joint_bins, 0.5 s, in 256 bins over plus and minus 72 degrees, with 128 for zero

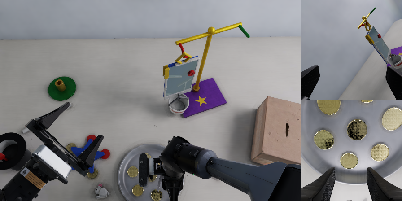R joints 49 106 -57 1 47 -37, 182 -48 48, 0 0 -100, 100 1 0, 47. L joints -12 43 -15 50 -31 -5, 235 161 303, 82 -57 -3, -44 -61 -66, 99. Camera 2 -2 862, 47 2 -88, 2 -100 -1

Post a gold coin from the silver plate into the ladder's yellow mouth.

129 134 134 129 116 128 119 128 128 128 128 128 128 255
